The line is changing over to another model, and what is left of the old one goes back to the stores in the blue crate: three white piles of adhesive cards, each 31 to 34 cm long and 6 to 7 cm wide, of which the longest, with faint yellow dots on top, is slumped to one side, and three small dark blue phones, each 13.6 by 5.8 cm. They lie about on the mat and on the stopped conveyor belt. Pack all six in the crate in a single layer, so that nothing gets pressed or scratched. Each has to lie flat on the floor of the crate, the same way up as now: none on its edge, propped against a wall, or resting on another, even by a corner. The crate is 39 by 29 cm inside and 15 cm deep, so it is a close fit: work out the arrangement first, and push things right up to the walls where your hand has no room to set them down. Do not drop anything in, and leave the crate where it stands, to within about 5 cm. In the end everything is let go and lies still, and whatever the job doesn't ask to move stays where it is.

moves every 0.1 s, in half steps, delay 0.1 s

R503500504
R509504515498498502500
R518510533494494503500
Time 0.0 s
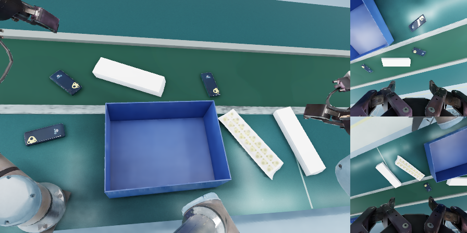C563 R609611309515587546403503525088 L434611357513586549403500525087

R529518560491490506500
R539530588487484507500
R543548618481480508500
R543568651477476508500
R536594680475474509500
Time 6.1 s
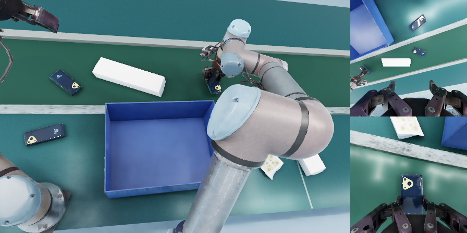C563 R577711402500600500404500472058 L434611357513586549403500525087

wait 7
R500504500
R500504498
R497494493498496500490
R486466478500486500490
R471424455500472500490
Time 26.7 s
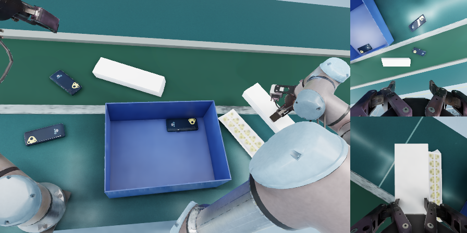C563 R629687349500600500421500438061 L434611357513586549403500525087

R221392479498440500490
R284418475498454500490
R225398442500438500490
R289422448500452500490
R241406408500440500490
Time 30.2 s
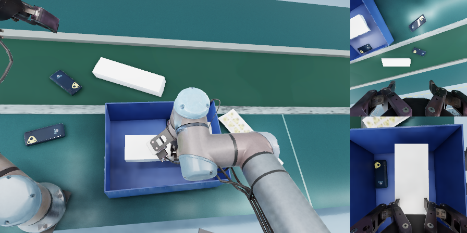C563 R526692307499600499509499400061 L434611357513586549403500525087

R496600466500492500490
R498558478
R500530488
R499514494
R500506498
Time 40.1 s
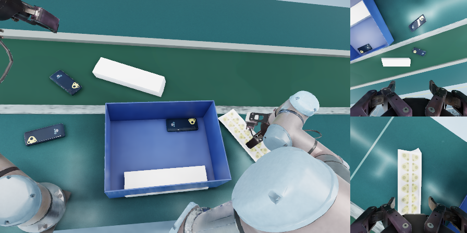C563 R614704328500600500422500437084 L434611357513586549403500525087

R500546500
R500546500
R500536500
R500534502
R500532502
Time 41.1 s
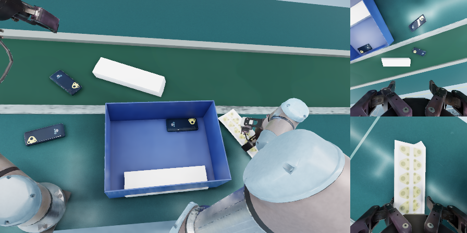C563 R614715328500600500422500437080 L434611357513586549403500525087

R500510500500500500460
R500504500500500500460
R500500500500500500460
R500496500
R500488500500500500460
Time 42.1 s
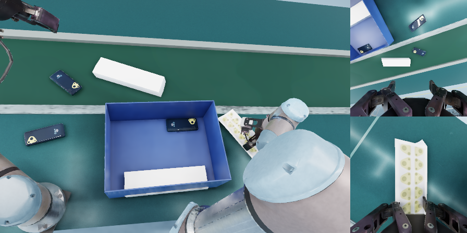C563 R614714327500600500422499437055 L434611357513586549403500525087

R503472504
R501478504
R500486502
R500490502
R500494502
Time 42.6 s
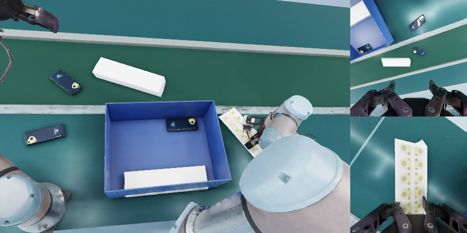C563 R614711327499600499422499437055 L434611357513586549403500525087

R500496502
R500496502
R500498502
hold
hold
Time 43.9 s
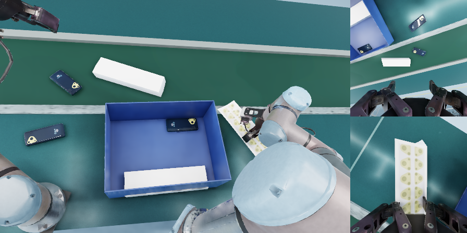C563 R609704333500600500418500443055 L434611357513586549403500525087

R391386567500536500490
R374372566500540500490
R358360559500542500490
R343350552500544500490
R330340540500546500490
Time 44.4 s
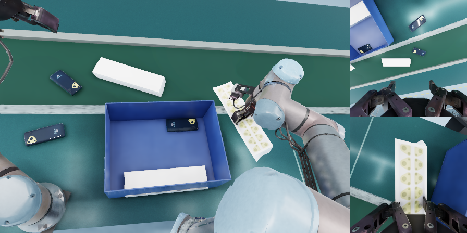C563 R592687343500600500409500459055 L434611357513586549403500525087

R322332525500548500490
R314328508500548500490
R313324490500548500490
R312324472500548500490
R317326455500546500490
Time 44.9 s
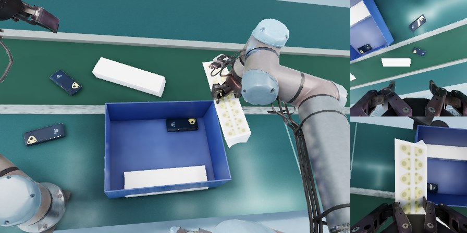C563 R563659346500600500401500485055 L434611357513586549403500525087

R324330439500546500490
R334338427500544500490
R348348419500542500490
R364360414500538500490
R380374413500534500490
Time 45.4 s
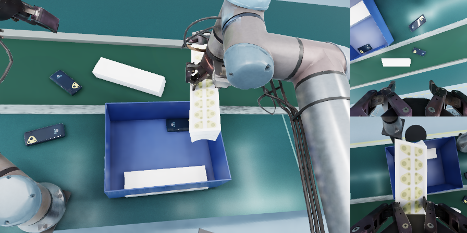C563 R540637338500600500400500506055 L434611357513586549403500525087

R399390415500530500490
R417408424498526500490
R435426435498520500490
R454448452498516500490
R472468469500510500490
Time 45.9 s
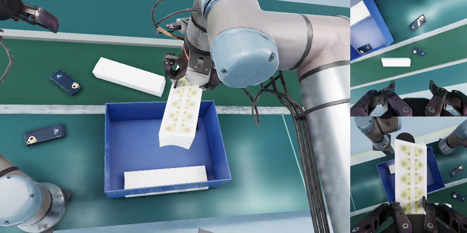C563 R525621327500600500402500521055 L434611357513586549403500525087

R485482483
R492492491
R497496496
hold
hold
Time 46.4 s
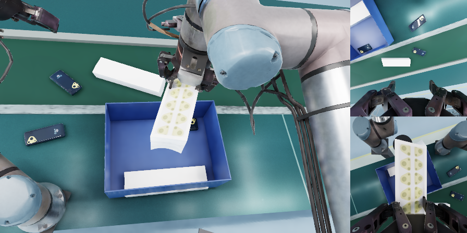C563 R522618324500600500403500524055 L434611357513586549403500525087

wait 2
R500506502500502500490
R499522506500508500490
R498548511500518500490
R497580515500530500490
R495614517500542500490
R495644517500554500490
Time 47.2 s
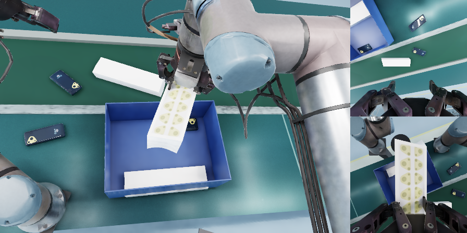C563 R522622325500600500405500531055 L434611357513586549403500525087

R494672511498566500490
R496694503498574500490
R496710491498580500490
R500720476500586500490
R500724459500588500490
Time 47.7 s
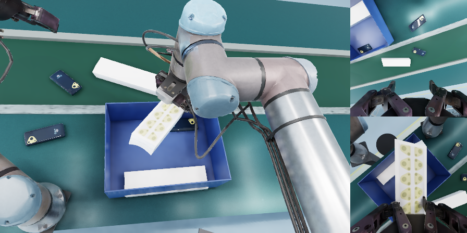C563 R522647326500600500421500561055 L434611357513586549403500525087

R503722442500588500490
R505714430500588500490
R507702419500584500490
R508684413500578500490
R510662413500570500490
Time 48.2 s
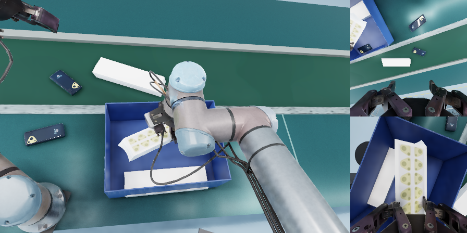C563 R522682317500600500459500591055 L434611357513586549403500525087

R509636417498562500490
R509608427498550500490
R506578444498536500490
R503550463500524500490
R502530477500514500490
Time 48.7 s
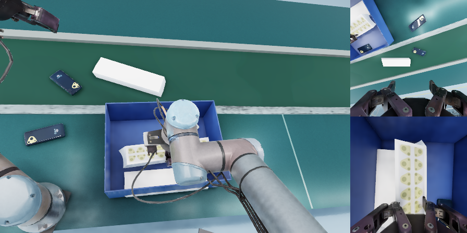C563 R523698307500600500484500599055 L434611357513586549403500525087

R502518487500508500490
R500510492
R501506496
R501504496
hold
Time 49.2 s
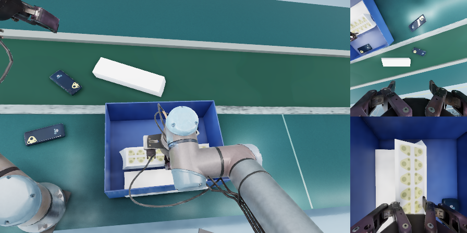C563 R524701305500600500489500599055 L434611357513586549403500525087

hold
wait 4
R502510502
R505520503
R507530503
R509536502
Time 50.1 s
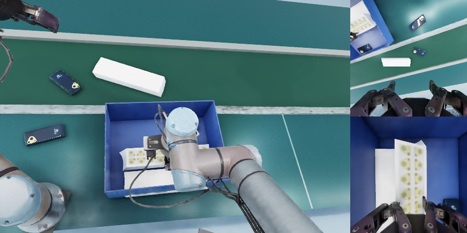C563 R524703305500600500489500599055 L434611357513586549403500525087

R511540502
R511542502
R511542502
R511542502
R508538500
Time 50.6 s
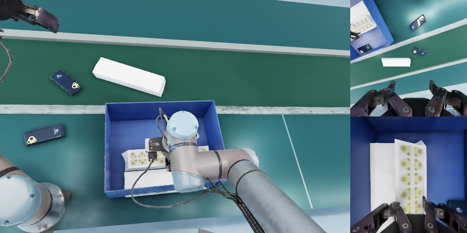C563 R525708305500600500489500599055 L434611357513586549403500525087

R506534501
R504526499
R502520500
R500514500500500500514
R500508500500500500510
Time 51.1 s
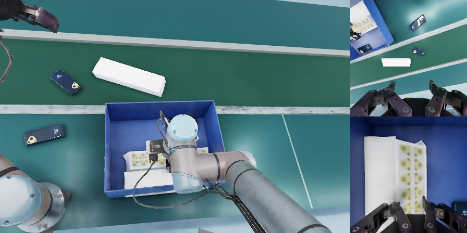C563 R526713305500600500489500599055 L434611357513586549403500525087

R500504500500500500510
R500502500500500500510
R500496500500500500506
R500492500
R500480500
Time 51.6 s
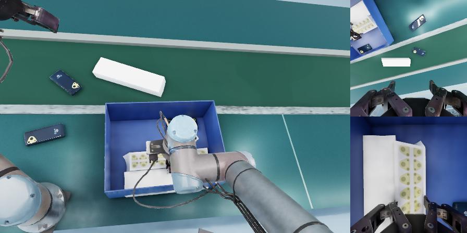C563 R526714305500600500489500599065 L434611357513586549403500525087

R500468500
R500458502
R500452502
R500450502
R500448502
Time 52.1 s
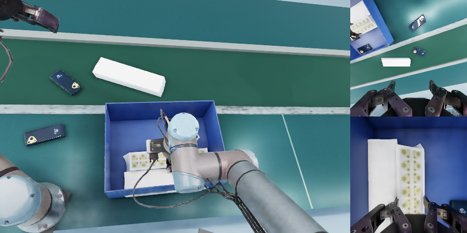C563 R526709305500600499489501599065 L434611357513586549403500525087

R500448502500500502523
R500448502500500502523
R498460502500500502523
R498472500500500500523
R498482500500500500508
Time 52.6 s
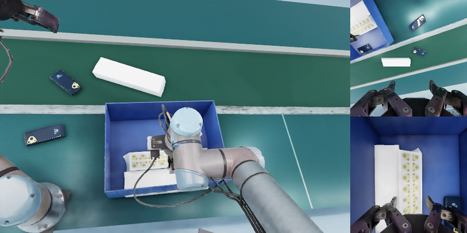C563 R526702305500600499489501599083 L434611357513586549403500525087

R498490500
R498494500
R500496502
hold
hold
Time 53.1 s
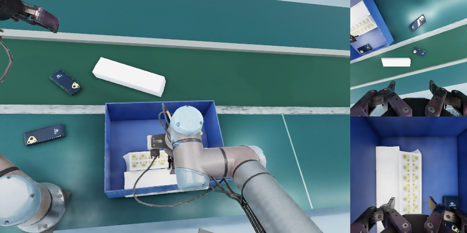C563 R526701305500600499489501599087 L434611357513586549403500525087

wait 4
R507492513500502500500
R529470547500510500500
R567436595500522500500
R617396647500536500500
R675354685500550500500
R653376652500542500500
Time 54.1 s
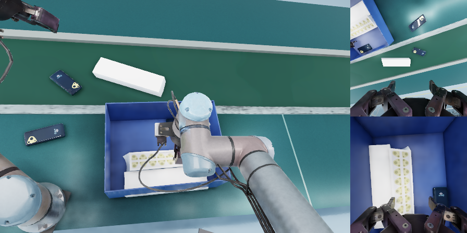C563 R535692318500600500499500600087 L434611357513586549403500525087

R696350657500550500500
R651388608500536500500
R696360610500544500500
R651392578500534500500
R696364577500542500500
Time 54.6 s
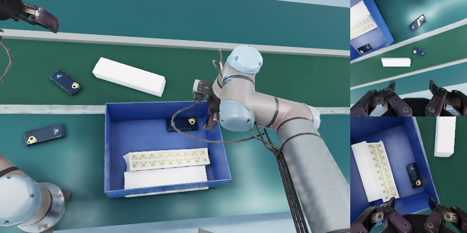C563 R562672339500600500522500598087 L434611357513586549403500525087

R726344565500548500500
R688372548500540500500
R700364534500542500500
R682378517500538500500
R652398506498532500500
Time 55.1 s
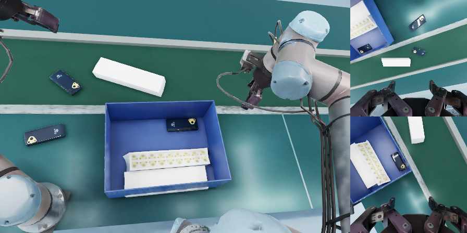C563 R588653347500600500540500591087 L434611357513586549403500525087

R606428500498522500500
R565456498498514500500
R534478498500506500500
R516490499
R508496500
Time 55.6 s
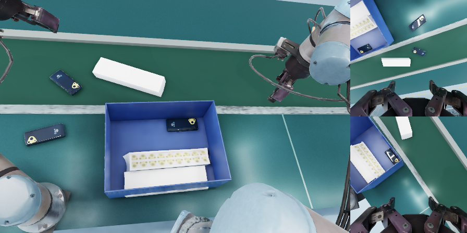C563 R604643347500600500550500586087 L434611357513586549403500525087

hold
hold
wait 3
L500508500500502502500
L498528502497506505500
L496562503494514511500
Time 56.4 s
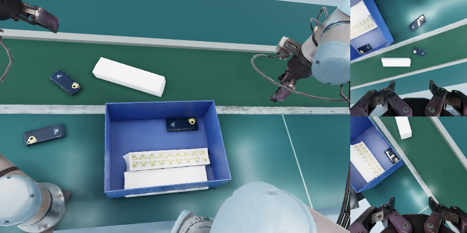C563 R605642347500600500550500586087 L434611357513586549403500525087

L491602504489524518500
L486644501484534525500
L478682494479542530500
L468714484476552535500
L460740469472558536500
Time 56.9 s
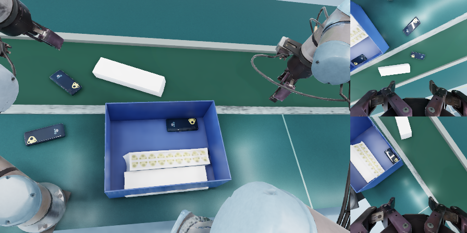C563 R604642347500600500550500586087 L432627357510590542408492538087

L448758453470564536500
L457702457475550527500
L450706442474552523500
L446706427471554522500
L438718408467560520500
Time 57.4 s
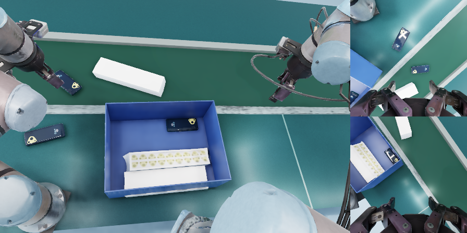C563 R604642347500600500550500586087 L425663351504597526426485566087

L433724391467562518500
L432714378466562514500
L436692376468558512500
L443664380471550507500
L452632395476542504500
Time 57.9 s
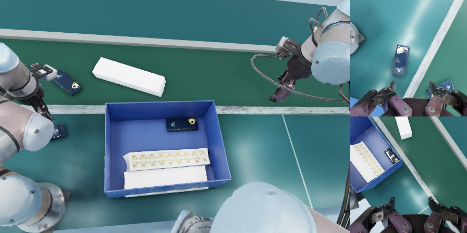C563 R604642347500600500550500586087 L416695334501600508452493587087

L464594419482530503500
L476560448488520500500
L486534468494512501500
L493518483496506501500
L497510493
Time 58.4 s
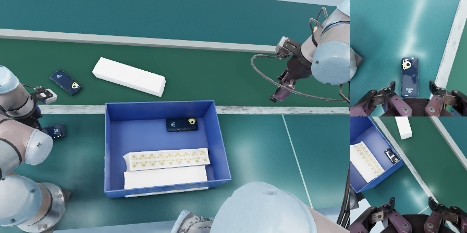C563 R604642347500600500550500586087 L411706325500600501464499593087

L499504496
hold
hold
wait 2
L500512500500500500488
L500522498500500500488
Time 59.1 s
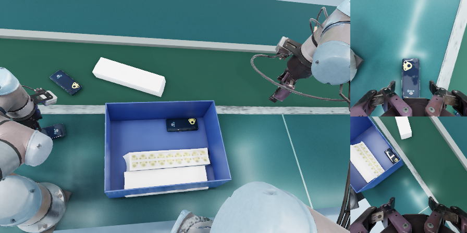C563 R604642347500600500550500586087 L411707324500600500464500593087

L500532498500500500488
L500536498
L500530500
L500530500
L500528500
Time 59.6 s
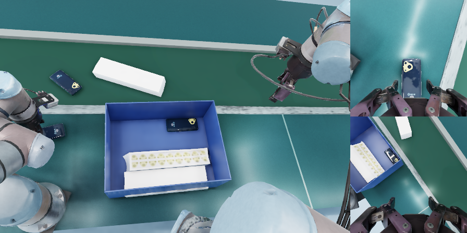C563 R604642347500600500550500586087 L411711324500600500464500593075

L500528500
L500524500
L500520500
L500518500
L500516500
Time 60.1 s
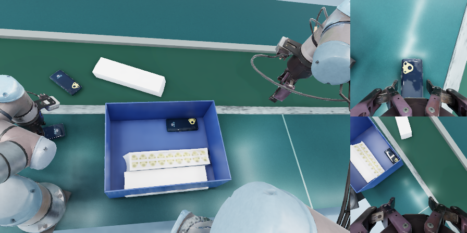C563 R604642347500600500550500586087 L411715324500600500464500593075

L500510502500500500460
L500504502500500500460
L500498502500500500460
L500494502
L500486502500500498460
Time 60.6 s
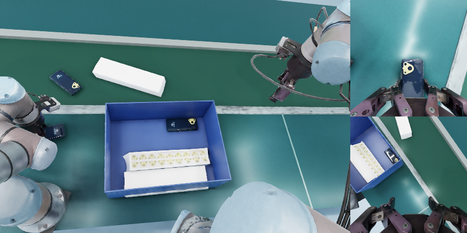C563 R604642347500600500550500586087 L411716324500600500464500593060

L500480502502500498460
L500474502502500498460
L500472502502500500460
L500470502
L500470502
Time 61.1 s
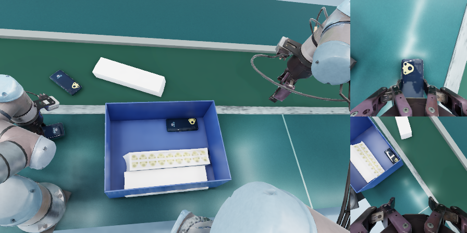C563 R604642347500600500550500586087 L411714324500600500464500593058

L501476504
L501482504
L501488504
L500492502
L500496502
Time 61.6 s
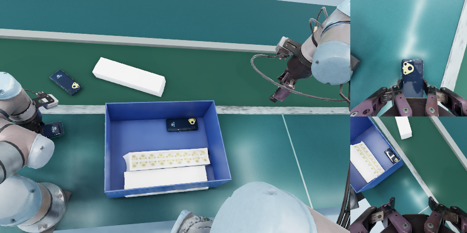C563 R604642347500600500550500586087 L411711324500600500464500593058

L500496502
hold
hold
hold
hold
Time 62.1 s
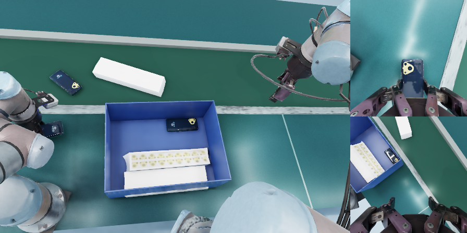C563 R604642347500600500550500586087 L411710324500600500464500593058

L511492506500508500490
L541468515500528500490
L586434523500558500490
L631392524500590500490
L665356512500618500490
L681330488500634500490
L674322461498638500490
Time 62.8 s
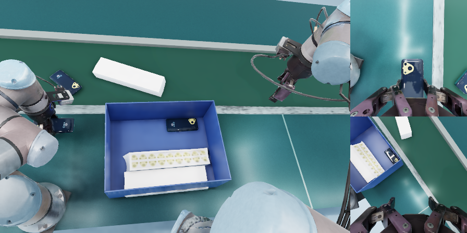C563 R604642347500600500550500586087 L425699327500600501497499600058

L646334444498628500490
L607368443498602500490
L567410457500568500490
L537448471500540500490
L519472484500522500490
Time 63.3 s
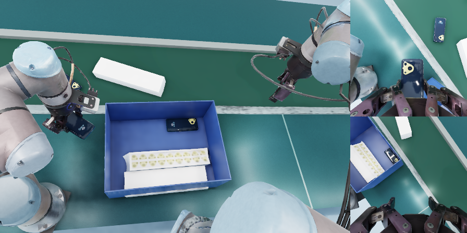C563 R604642347500600500550500586087 L445677321500600500553500585058

L509488492500510500490
L504494497
hold
hold
hold
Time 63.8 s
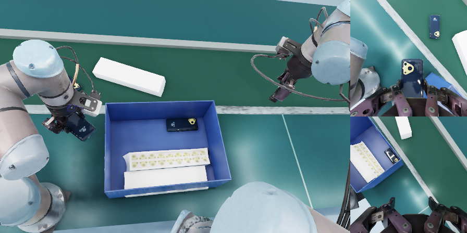C563 R604642347500600500550500586087 L447674320500600500559500581058

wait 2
L511500504500506500490
L543496510500522500490
L588492522500548500490
L642488528500574500490
L687492530500596500490
L718498524500610500490
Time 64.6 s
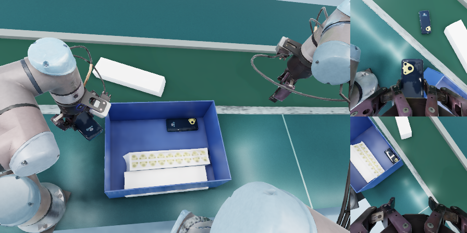C563 R604642347500600500550500586087 L456673322500600500572500570058

L730506512500612500490
L716514502500604500490
L674516494500582500490
L619514492500556500490
L570510493500534500490
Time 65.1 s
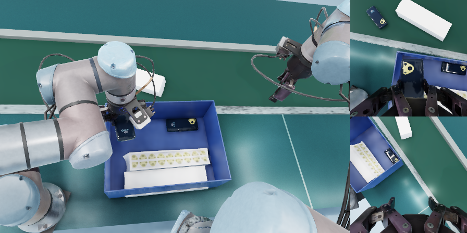C563 R604642347500600500550500586087 L486674324500600500597500524058

L538506495500518498490
L518504499500508498490
L510502498
L506500499
hold
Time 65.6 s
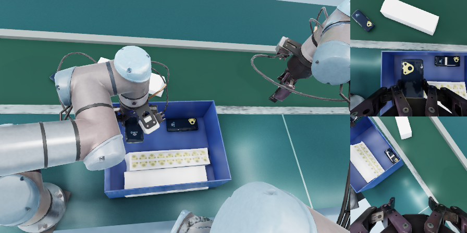C563 R604642347500600500550500586087 L493675324500600500599500513058

hold
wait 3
L498512500
L498524500
L498536500
L498546500
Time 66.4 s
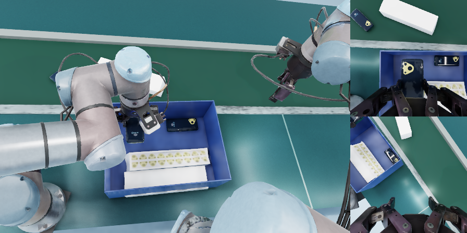C563 R604642347500600500550500586087 L494676324501600500599499513058

L498550500
L498552500
L498550500
L498550500
L498550500
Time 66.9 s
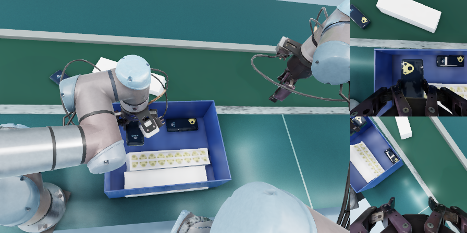C563 R604642347500600500550500586087 L494683324501600500599499513058

L498550500
L498550500
L498552500
L496552501
L496550501
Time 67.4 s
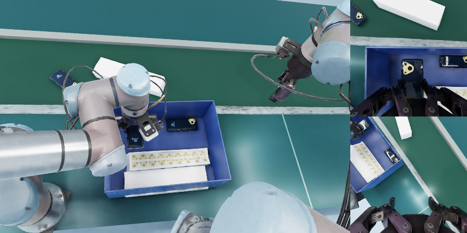C563 R604642347500600500550500586087 L494690324501600500599499513058

L496550501
L498550500
L498550500
L498550500
L496552501
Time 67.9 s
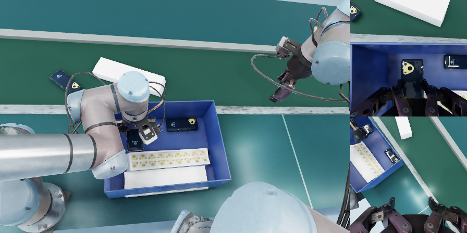C563 R604642347500600500550500586087 L494697324501600500599499513058

L496552501
L496550501
L491546506
L486544511
L480542514
